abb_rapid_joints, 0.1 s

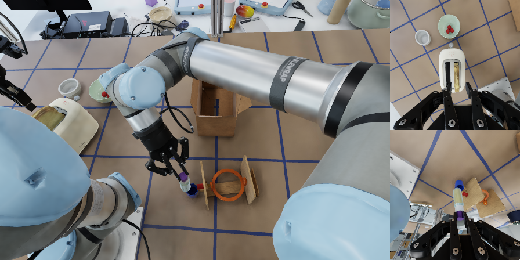R joints 140 -62 79 -67 -85 7, 192 96 182, -48 -43 -76, 67 -74 0, 21. L joints -43 -75 -111 -83 90 72, 358 567 286, 0 1 -100, -41 -91 -1, 41. Camera 1 -2 775, 49 10 -87, 6 -100 -8
T_ROB_R: MoveAbsJ [140.2,-62.3,78.7,-67.3,-85.5,6.9], vmax, fine, tool0;
T_ROB_R: g_MoveTo 21.5;
T_ROB_L: MoveAbsJ [-42.7,-75.3,-111.3,-83.1,89.8,71.7], vmax, fine, tool0;
T_ROB_L: g_MoveTo 41.1;

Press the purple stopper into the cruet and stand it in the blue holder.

T_ROB_R: MoveAbsJ [140.1,-62.7,79.6,-67.8,-85.5,6.8], vmax, fine, tool0;
T_ROB_R: g_MoveTo 0.1;
T_ROB_L: g_MoveTo 40.9;
